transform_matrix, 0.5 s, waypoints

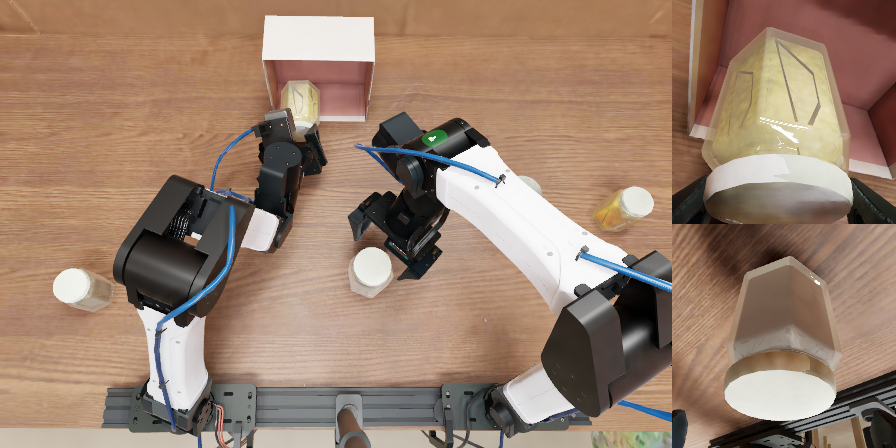R 230 -47 127, -31 29 -91, -68 -73 0, 88. L 488 92 53, 92 -14 -36, -1 -94 35, 64. Camera 63 35 791, 31 -2 -95, 0 -100 2
right matrix: 0.664 -0.682 -0.306 0.230 -0.618 -0.731 0.289 -0.047 -0.421 -0.003 -0.907 0.127; gripper: 0.088
left matrix: 0.389 -0.007 0.921 0.488 0.320 -0.937 -0.142 0.092 0.864 0.350 -0.362 0.053; gripper: 0.064

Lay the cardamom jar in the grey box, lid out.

right matrix: 0.666 -0.679 -0.309 0.226 -0.616 -0.734 0.285 -0.045 -0.420 0.000 -0.907 0.122; gripper: 0.089
left matrix: 0.383 -0.030 0.923 0.526 0.294 -0.943 -0.153 0.103 0.875 0.331 -0.353 0.047; gripper: 0.023
